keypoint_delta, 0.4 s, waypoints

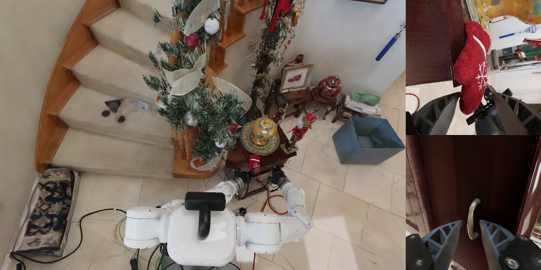R 473 1445 646, -15 53 83, -18 -84 51, 26. L 337 1371 581, 74 34 58, 41 -91 1, 44. Camera 1382, 1 85 52, 100 -1 0

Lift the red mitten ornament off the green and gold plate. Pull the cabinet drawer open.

R500505508498497502499504497 L507504506498504499502496499
